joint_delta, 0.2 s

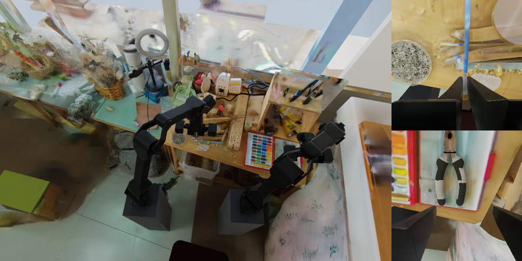R joints -50 96 71 -66 0 -49, 187 -455 172, 0 1 -100, -2 -100 -1, 69. L joints -37 114 87 -63 0 -34, 299 9 141, 0 -1 -100, -5 -100 1, 4. Camera -196 -16 1039, 50 3 -86, 6 -100 0

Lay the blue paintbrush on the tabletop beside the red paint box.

R500500500500500500501 L495491516477502491496
